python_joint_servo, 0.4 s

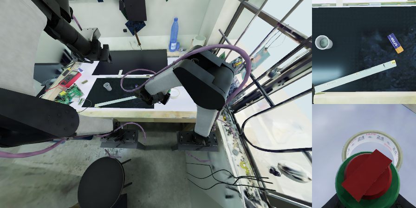R joints 58 109 60 -53 54 103, 264 -58 73, 62 -53 -58, -64 -77 0, 31. L joints 12 75 91 -79 6 12, 279 265 301, 47 -1 -88, -1 -100 0, 90. Camera -88 -11 546, 50 4 -87, 4 -100 -3
right.servo_j([1.009, 1.894, 1.051, -0.921, 0.940, 1.803])
right.gripper.move(0.031)
left.servo_j([0.213, 1.313, 1.592, -1.377, 0.107, 0.205])
left.gripper.move(0.090)

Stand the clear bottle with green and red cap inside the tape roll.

right.servo_j([0.865, 1.821, 0.939, -0.683, 0.955, 1.562])
right.gripper.move(0.028)
